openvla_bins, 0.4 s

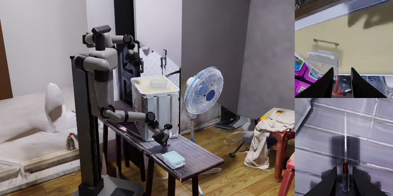R 111 312 1991, 28 73 63, 75 24 -62, 22. L -39 -189 2114, 40 91 11, 15 -18 97, 25. Camera 993, 0 -94 -34

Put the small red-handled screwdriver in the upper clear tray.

128 129 129 129 127 128 0 128 128 128 128 128 128 73
